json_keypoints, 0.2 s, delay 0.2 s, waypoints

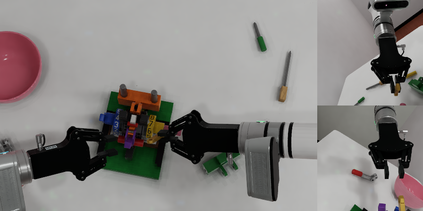R 326 -20 142, 20 91 -36, 83 4 56, 6. L 313 74 160, 23 -92 -31, -82 -1 -58, 21. Camera 102 9 1035, 30 -3 -95, -9 -100 0
{"right": {"points": [301.9, -129.0, 185.0, 315.5, -20.0, 135.0, 336.9, -19.1, 149.5]}, "left": {"points": [285.4, 185.1, 197.8, 296.1, 74.3, 148.5, 329.4, 74.6, 172.2]}}

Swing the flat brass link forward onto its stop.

{"right": {"points": [300.3, -121.9, 180.6, 317.6, -10.7, 138.0, 334.0, -10.6, 149.4]}, "left": {"points": [285.8, 184.9, 199.2, 296.6, 74.4, 149.6, 329.0, 74.5, 172.3]}}
